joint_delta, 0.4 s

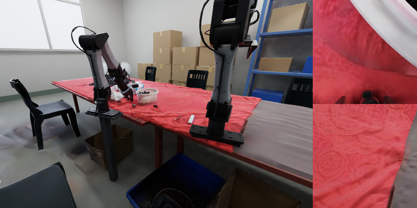R joints -13 78 99 -82 -5 -12, 283 -349 322, 48 -2 -88, 0 -100 3, 98. L joints 11 83 31 -17 19 39, 278 297 22, 41 -26 -88, -53 -85 0, 28. Camera -543 -280 331, 86 38 -34, 41 -91 -1

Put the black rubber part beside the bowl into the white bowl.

R500500500500500500501 L496502490509495494472
